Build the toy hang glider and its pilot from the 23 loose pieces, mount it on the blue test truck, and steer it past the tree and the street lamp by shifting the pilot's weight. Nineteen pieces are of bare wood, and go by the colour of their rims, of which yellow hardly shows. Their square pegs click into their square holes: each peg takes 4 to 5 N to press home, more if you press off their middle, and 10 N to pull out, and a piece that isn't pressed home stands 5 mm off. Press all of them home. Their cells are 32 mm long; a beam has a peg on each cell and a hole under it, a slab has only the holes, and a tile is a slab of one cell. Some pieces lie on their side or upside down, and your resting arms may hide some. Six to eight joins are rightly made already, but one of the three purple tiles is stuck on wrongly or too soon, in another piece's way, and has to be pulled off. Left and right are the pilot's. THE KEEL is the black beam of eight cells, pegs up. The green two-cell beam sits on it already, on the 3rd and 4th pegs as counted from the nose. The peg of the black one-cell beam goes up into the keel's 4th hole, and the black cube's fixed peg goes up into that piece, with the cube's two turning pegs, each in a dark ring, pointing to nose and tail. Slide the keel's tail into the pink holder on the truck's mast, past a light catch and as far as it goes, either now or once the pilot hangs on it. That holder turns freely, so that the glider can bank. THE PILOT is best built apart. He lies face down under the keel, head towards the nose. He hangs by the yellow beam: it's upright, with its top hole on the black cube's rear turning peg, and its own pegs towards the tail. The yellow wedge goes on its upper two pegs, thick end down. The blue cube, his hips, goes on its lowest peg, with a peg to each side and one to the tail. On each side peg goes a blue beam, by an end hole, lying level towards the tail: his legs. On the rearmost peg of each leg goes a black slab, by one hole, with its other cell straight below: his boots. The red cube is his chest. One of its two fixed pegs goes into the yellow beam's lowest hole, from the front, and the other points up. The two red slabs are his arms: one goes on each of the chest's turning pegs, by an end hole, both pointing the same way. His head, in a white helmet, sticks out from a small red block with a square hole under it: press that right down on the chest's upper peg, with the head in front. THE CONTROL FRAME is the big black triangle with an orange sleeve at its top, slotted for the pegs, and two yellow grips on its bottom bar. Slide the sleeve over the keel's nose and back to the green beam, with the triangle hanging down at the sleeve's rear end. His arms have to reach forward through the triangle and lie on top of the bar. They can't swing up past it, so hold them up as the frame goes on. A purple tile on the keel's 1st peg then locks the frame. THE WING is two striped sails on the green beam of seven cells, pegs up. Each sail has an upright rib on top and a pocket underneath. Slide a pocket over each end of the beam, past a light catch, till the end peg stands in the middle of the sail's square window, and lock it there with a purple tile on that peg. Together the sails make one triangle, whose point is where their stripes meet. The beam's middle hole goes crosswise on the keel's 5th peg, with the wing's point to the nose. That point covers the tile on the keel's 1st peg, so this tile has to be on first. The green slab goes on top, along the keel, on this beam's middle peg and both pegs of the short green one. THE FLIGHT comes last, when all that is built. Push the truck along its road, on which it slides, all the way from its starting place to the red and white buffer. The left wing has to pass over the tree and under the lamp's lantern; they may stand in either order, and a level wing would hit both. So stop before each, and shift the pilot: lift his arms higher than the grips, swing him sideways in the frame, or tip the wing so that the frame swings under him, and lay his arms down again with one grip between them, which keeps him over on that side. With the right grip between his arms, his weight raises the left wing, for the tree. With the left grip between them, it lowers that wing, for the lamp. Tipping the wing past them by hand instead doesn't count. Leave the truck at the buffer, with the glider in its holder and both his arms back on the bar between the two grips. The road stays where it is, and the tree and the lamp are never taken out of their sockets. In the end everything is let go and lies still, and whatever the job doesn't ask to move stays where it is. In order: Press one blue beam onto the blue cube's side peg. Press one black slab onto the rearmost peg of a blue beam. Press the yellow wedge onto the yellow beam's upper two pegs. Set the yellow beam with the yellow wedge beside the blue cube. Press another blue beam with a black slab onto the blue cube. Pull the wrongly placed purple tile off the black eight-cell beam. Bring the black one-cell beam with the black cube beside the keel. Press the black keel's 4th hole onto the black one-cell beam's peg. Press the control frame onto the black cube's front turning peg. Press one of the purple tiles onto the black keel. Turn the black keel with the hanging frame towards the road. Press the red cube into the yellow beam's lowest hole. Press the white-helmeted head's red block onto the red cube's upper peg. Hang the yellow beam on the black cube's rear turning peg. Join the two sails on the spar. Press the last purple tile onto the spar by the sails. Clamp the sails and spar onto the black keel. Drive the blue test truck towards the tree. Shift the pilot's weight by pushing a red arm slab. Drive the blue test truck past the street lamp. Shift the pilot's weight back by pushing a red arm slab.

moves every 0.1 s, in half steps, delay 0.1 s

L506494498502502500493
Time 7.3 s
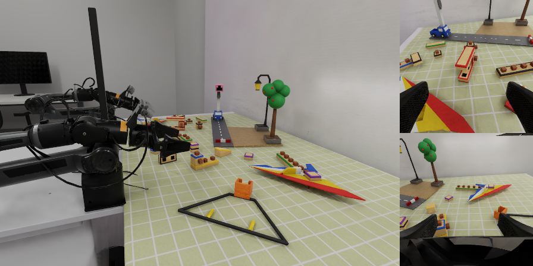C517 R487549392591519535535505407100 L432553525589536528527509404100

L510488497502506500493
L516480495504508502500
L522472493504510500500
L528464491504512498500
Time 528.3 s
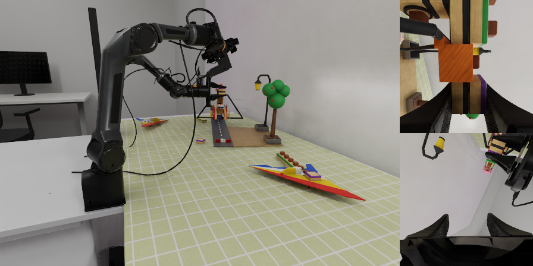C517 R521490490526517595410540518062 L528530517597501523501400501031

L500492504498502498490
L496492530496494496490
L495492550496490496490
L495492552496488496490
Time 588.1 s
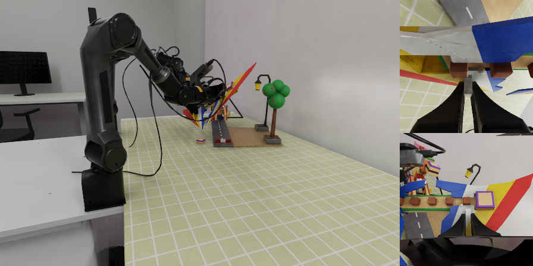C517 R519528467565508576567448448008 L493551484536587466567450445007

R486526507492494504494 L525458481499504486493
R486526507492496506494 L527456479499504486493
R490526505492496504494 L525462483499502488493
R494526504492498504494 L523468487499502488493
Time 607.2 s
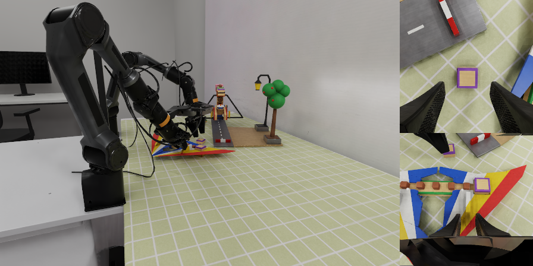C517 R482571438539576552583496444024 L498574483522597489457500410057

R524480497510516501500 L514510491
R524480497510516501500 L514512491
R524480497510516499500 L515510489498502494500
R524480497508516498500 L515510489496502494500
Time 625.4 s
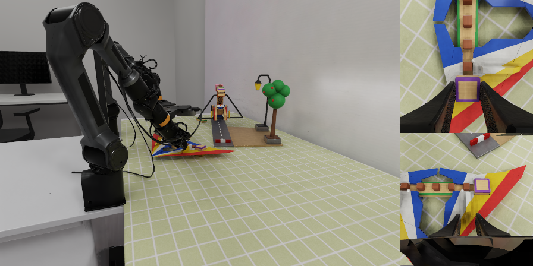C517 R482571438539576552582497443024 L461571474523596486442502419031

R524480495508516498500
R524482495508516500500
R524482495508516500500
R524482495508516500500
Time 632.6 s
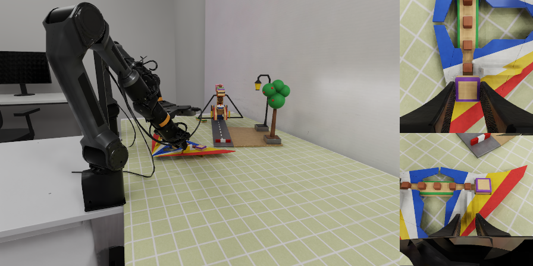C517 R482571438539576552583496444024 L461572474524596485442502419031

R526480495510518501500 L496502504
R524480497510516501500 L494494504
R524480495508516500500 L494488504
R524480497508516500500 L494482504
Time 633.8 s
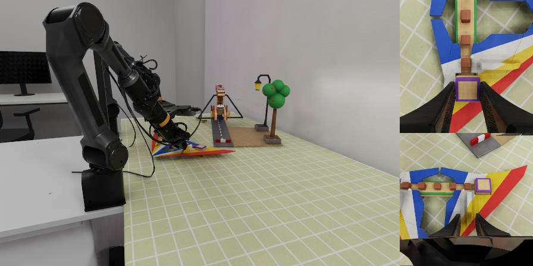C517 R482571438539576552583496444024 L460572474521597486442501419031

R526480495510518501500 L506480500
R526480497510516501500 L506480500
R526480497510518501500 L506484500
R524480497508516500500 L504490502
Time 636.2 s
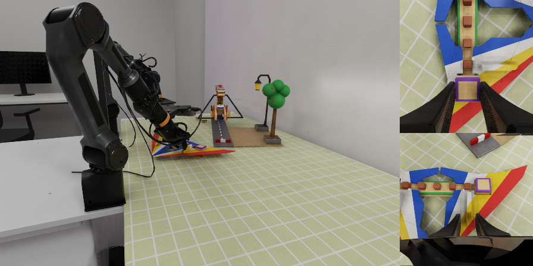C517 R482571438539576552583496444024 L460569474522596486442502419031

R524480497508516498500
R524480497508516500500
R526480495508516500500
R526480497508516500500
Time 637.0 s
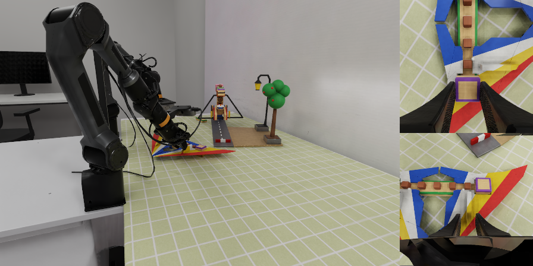C517 R482571438539576552583496444024 L460569474522596486442502419031

R526480497508516500500
R526480495508516500500
R524482495508514498500
R524480497510516501500
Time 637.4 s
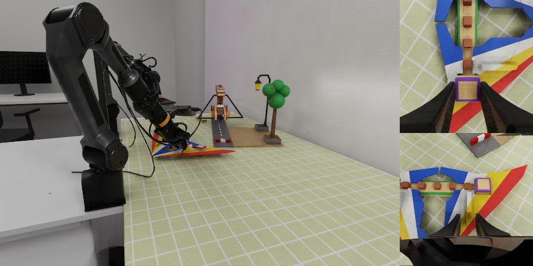C517 R482571438539576552583496444024 L460569474522596486442502419031

R526480497510518501500
R524480497508516500500
R524480495508516498500
R524480497508516500500
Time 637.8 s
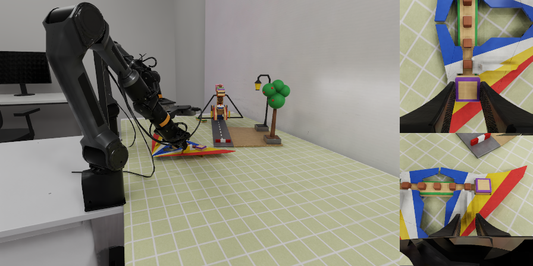C517 R482571438539576552583496444024 L460569474522596486442502419031

R524480497510518501500
R524480497510516501500
R524480497510516501500
R524480497508516498500
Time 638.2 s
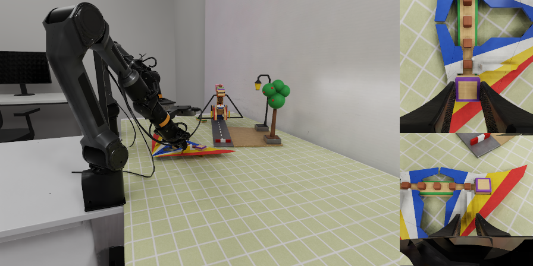C517 R482571438539576552583496444024 L460569474522596486442502419031

R524480497508516498500
R526480497508516500500
R526480495508516500500
R524480497510516501500
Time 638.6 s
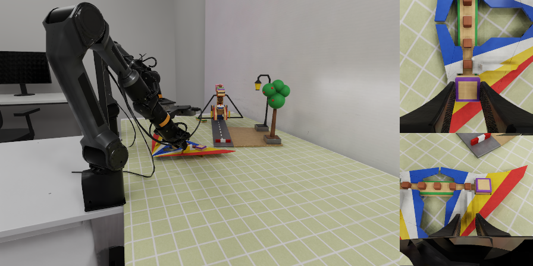C517 R482571438539576552583496444024 L460569474522596486442502419031

R526480497510518501500
R526480497510518501500
R526480497508518498500
R526480497508516498500
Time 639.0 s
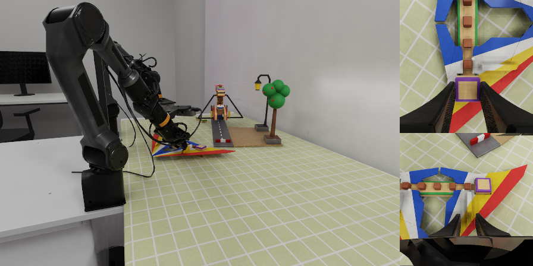C517 R482571438539576552582497443024 L460569474522596486442502419031

R524480497508516498500
R526480495508516498500
R526480495508516500500
R526480495508516500500
R526480497508516498500
R526480497510518501500
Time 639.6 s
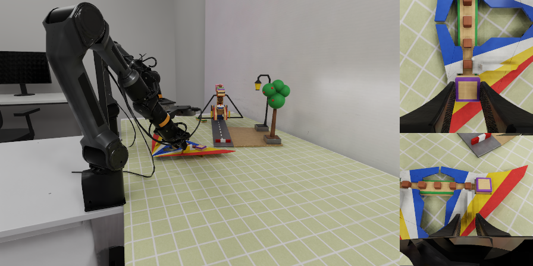C517 R482571438539576552583496444024 L460569474522596486442502419031

R526478497510518501500
R526480497510516501500
R526480497510516499500
R526480497510518501500
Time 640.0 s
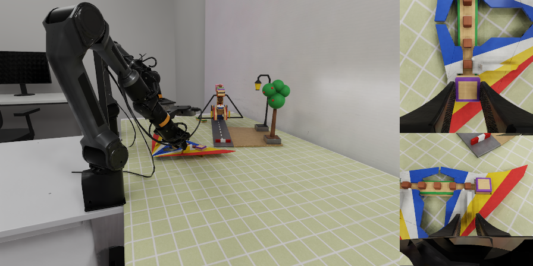C517 R482571438539576552583496444024 L460569474522596486442502419031

R526480497508518500500
R524482495508516498500
R524480497508516500500
R524480497510516501500
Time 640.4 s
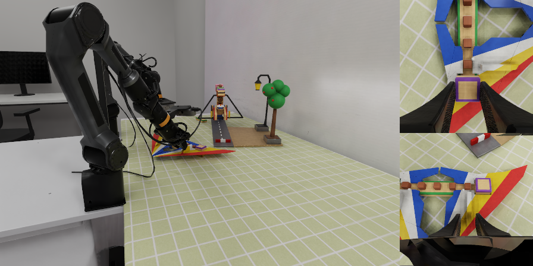C517 R482571438539576552583496444024 L460569474522596486442502419031

R524480495508514498500
R524480497508516500500
R524480497508516500500
R524480497508516500500
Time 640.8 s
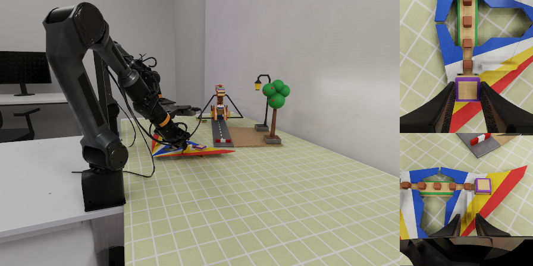C517 R482571438539576552583496444024 L460569474522596486442502419031

R524480499510516501500
R526478499510516499500
R526478497510518499500
R526480497510518501500
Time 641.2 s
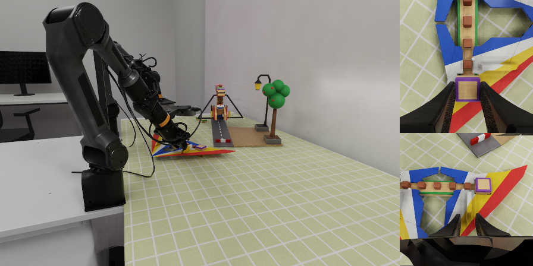C517 R482571438539576552583496444024 L460569474522596486442502419031

R524480497510516501500
R524480497508516498500 L500504500
R524480497508516498500 L502510498
R524480497508516500500 L502512500
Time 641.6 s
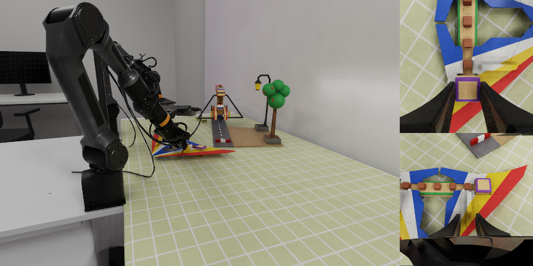C517 R482571438539576552583496444024 L460569474522596486442502419031

R526480495508516500500 L500516500
R526480495508516500500 L500514500
R524480497510516501500 L498514502
R526480497510518499500 L496516502
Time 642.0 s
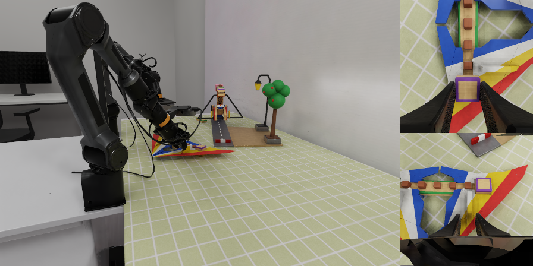C517 R482571438539576552583496444024 L461569474523596486442502419031

R526480497510518501500 L496516502
R526480497510518501500 L498514502
R524480497508516498500 L496514502
R524480497508516498500 L496516502
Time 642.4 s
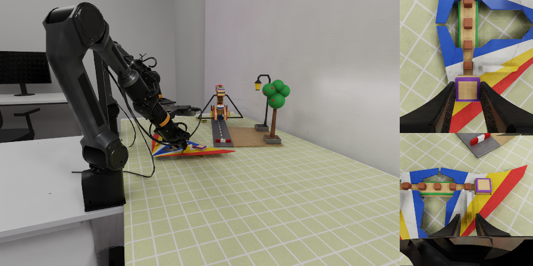C517 R482571438539576552582497444024 L461569474523596486442502419031

R524480495508516500500 L496514502
R526480495508516500500 L496514502
R526480495508516498500 L496514502
R526480497510516501500 L496514502
R526480497510518501500 L496514502
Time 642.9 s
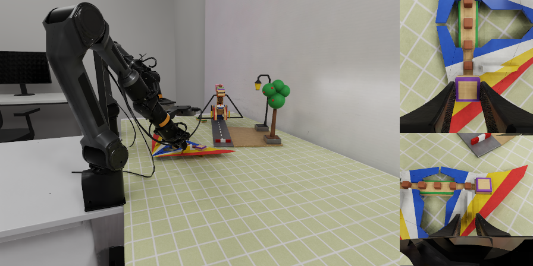C517 R482571438539576552583496444024 L461569474523596486442502419031

R524480497510516501500 L498512502
R526480497508518498500 L500510500
R524480497508516498500 L500504500
R526480495508516500500
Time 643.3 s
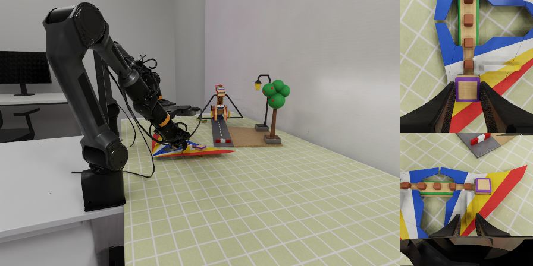C517 R482571438539576552583496444024 L461571475523596486442502419031

R526480495510518501500
R524480497510516501500
R526480497510518501500
R524480497508516500500
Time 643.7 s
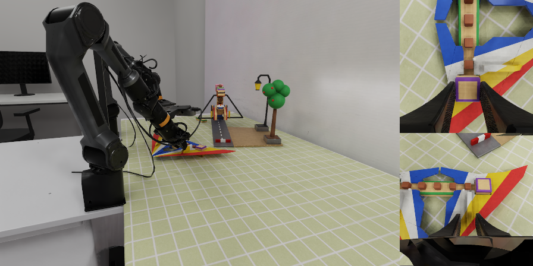C517 R482571438539576552583496444024 L461571475523596486442502419031

R526480495508516498500
R524480497508516498500
R524480497510516501500
R526480497510516501500
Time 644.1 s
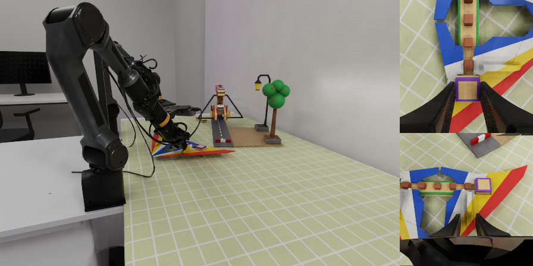C517 R482571438539576552583496444024 L461571475523596486442502419031

R526480497510516501500
R526480495508518500500
R524480495508518500500
R524480497508516498500
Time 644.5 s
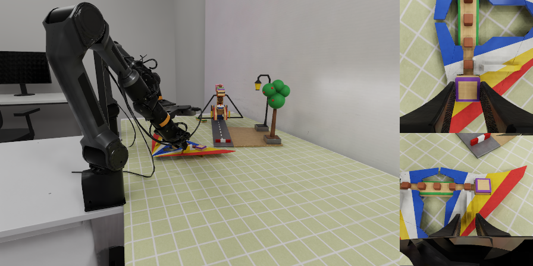C517 R482571438539576552583496444024 L461571475523596486442502419031

R524480497510516501500
R526480497510516499500
R524480497510516501500
R524480497508516500500
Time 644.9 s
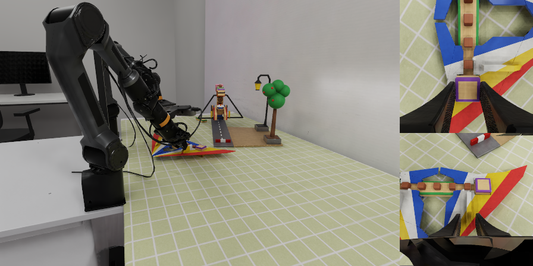C517 R482571438539576552582496444024 L461571475523596486442502419031

R522482497508516500500
R524482497508516500500
R524480497510516501500
R524480497510516501500 L500500498
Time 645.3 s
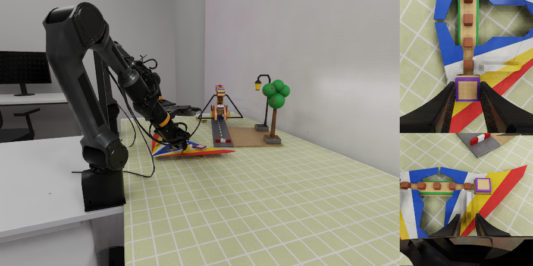C517 R482571438539576552583496444024 L461571475523596486442502419031

R524480497508516500500 L498500498502502498490
R526480497508516498500
R524480497508516498500
R524480497510516501500
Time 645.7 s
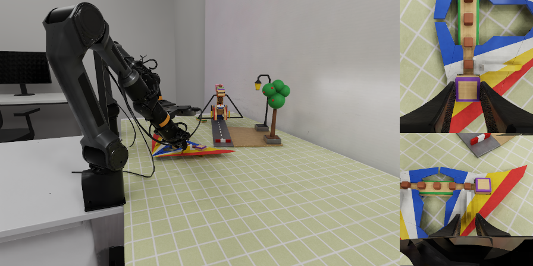C517 R482571438539576552583496444024 L461571475523596486442502419031

R524480497510516501500
R524480497508516500500
R524480497508516498500
R524480497508516498500
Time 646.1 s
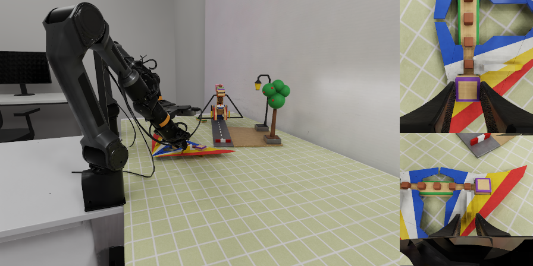C517 R482571438539576552583496444024 L461571475523596487442503419031

R524480497510516501500
R526480497510516501500
R524480497510516501500
R524480497508516498500
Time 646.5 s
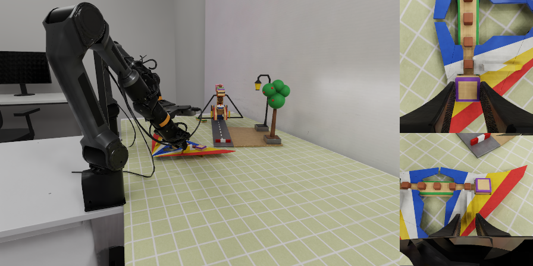C517 R482571438539576552583496444024 L460571475523596487441503419031

R526480495508516498500
R526480495508516500500
R524480497510516501500
R524480497510516501500
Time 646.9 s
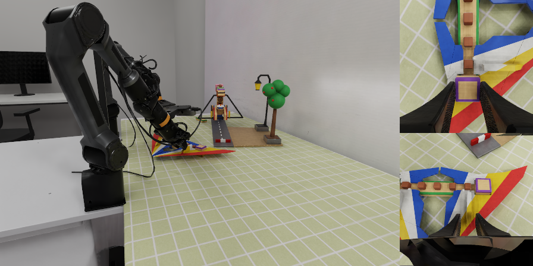C517 R482571438539576552583496444024 L460571475523596487441503419031

R526480497510518501500
R526480495508518500500
R524480495508516500500
R524480497508516500500
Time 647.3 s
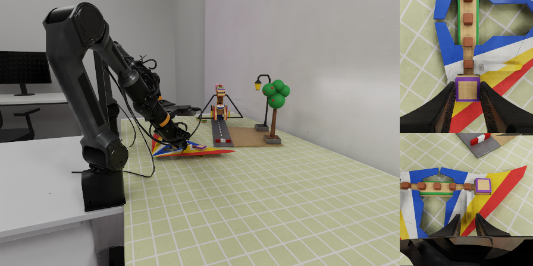C517 R482571438539576552583496444024 L460571475523596487441503419031

R524480497510518501500
R526480497510518499500
R526480497510516499500
R524480497510516501500
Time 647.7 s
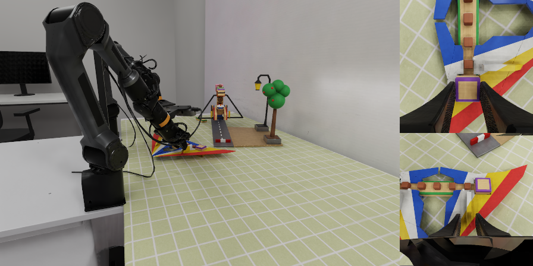C517 R482571438539576552582497444024 L461571475523596487441503419031

R524482495508516500500
R522482495508516500500
R524482495508516500500
R524482497508516500500
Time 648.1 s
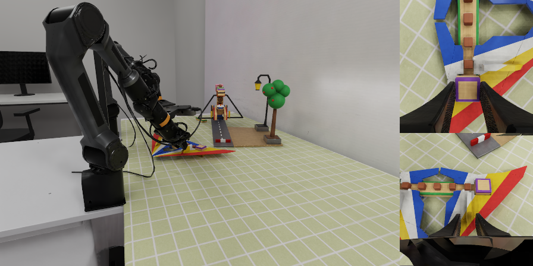C517 R482571438539576552583496444024 L461571475523596487441503419031

R522482497508516500500
R524480497510516501500 L500502500498498502490
R524480497510516501500 L500504500
R524482497510516501500
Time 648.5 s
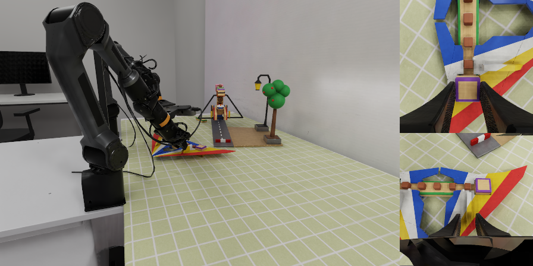C517 R482571438539576552583496444024 L460571475523596487442503419031

R524480497508518500500
R524482495508518500500
R524482495508516500500
R526480497508516500500
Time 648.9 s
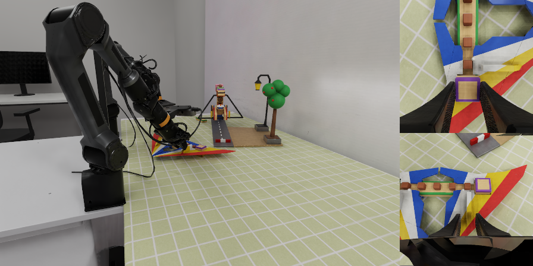C517 R482571438539576552582496444024 L460571474523596486442502419031

R524480497508516500500
R524480497508516498500
R524480497510516499500
R526480497510516501500
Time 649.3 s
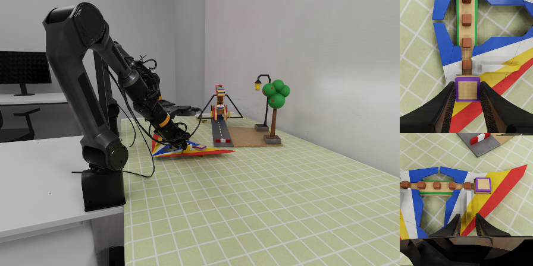C517 R482571438539576552583496444024 L460571474523596486442502419031

R526480497510516501500
R522482497508516500500
R524480495508516498500
R524480497508516498500
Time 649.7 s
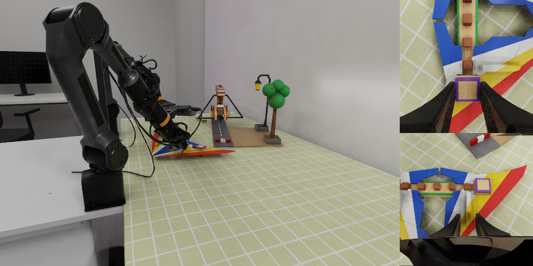C517 R482571438539576552582496444024 L460571474523596486442502419031

R524482497508516500500
R524480497508516500500
R524480495508516500500
R524480497510516501500
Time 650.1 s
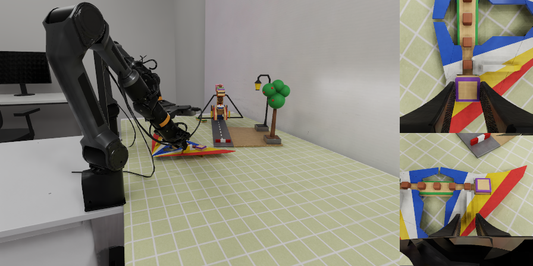C517 R482571438539576552583496444024 L460571474523596486442502419031

R524480497510516501500
R524480499510518501500
R524480497510516499500
R526480497508516498500
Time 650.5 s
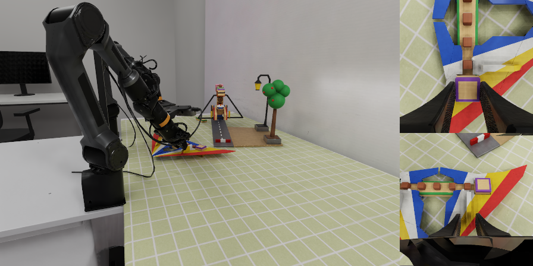C517 R482571438539576552583496444024 L460571474523596486442502419031

R524480497508516500500
R524482495508516500500
R524480495508516500500
R524480497510516501500
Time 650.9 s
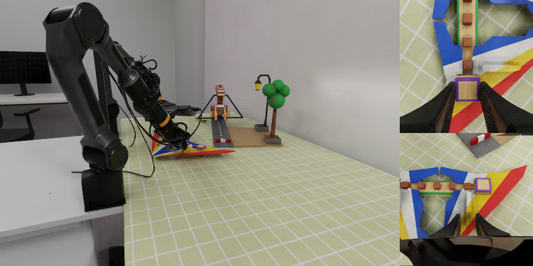C517 R482571438539576552583496444024 L460571474523596486442502419031

R524480497510516501500
R524480497510518501500 L500498500
R524480497510518501500
R524480497508516498500
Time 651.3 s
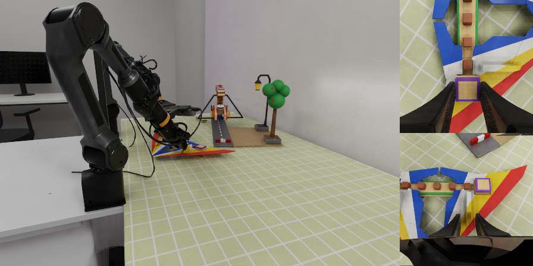C517 R482571438539576552583496444024 L460571474523596486442502419031

R524480497508516500500
R524480497508516498500
R524480497508516498500
R526480497510516501500
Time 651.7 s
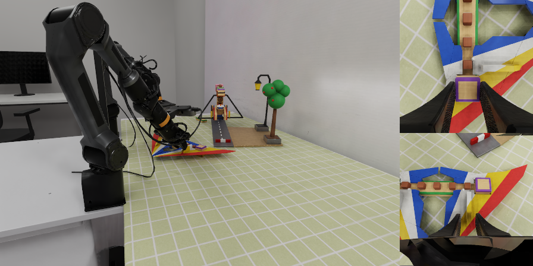C517 R482571438539576552583496444024 L460571474523596486442502419031

R526480495508516498500
R526480497508516498500
R526480497508516498500
R526480495510516501500
